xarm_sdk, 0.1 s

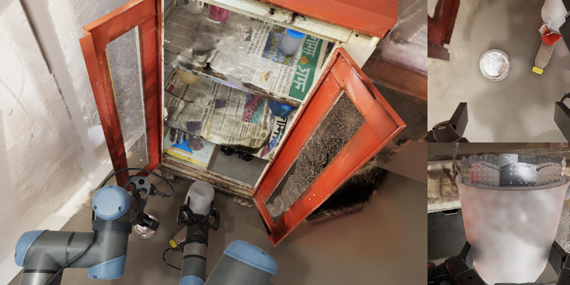R 465 60 199, 96 24 -15, -23 97 10, 77. L 304 214 280, 26 -3 -97, -10 -100 0, 88. Camera 13 10 1254, 55 7 -83, 31 -94 13
right.set_servo_cartesian([464.8, 60.3, 199.5, 145.9, 79.7, 159.7])
right.set_gripper_position(752)
left.set_servo_cartesian([304.3, 213.7, 280.2, 179.8, -14.9, -5.7])
left.set_gripper_position(850)

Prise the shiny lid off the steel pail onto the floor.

right.set_servo_cartesian([464.9, 58.9, 200.3, 140.9, 78.6, 154.4])
right.set_gripper_position(372)
left.set_servo_cartesian([304.4, 213.6, 280.3, 179.8, -14.9, -5.7])
